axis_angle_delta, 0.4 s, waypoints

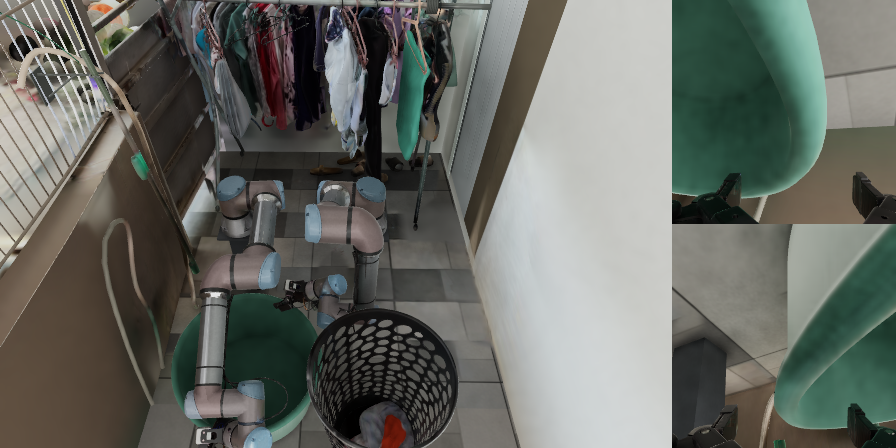R -268 89 252, 20 79 -58, -92 35 15, 88. L -763 277 249, 37 70 -61, -92 36 -16, 88. Camera -1287 -153 1696, 71 1 -71, 1 -100 0

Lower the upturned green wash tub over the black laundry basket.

right position: 0.1 0.1 -3.3; rotation: 0.65 0.03 0.76 0.5; gripper: 5.7
left position: -0.1 -0.1 -3.4; rotation: -0.12 -0.11 0.99 0.3; gripper: 5.7
